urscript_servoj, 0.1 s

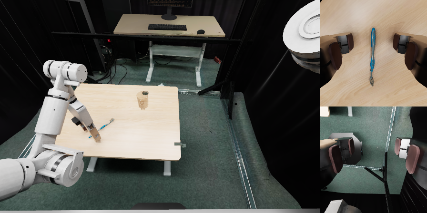R joints 7 106 -58 101 -120 -147 75, 253 -505 456, 0 2 -100, -3 -100 -2, 101. L joints -123 -102 100 -87 6 121 -153, 544 392 22, 0 1 -100, 66 75 1, 102. Torso joints 200. Base. Camera 63 -2 795, 67 -1 -74, -1 -100 1
servoj([0.1219, 1.8585, -1.0152, 1.7701, -2.1004, -2.5613, 1.3006]) # right
rq_move(0) # right
servoj([-2.1537, -1.7793, 1.7465, -1.5154, 0.1017, 2.1190, -2.6629]) # left
rq_move(1) # left
set_torso([0.200])
set_base([0.000, 0.000, 0.0000])

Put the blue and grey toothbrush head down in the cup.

servoj([-2.1503, -1.7796, 1.7477, -1.5096, 0.1017, 2.1093, -2.6620]) # left
set_base([0.000, 0.000, 0.0001])
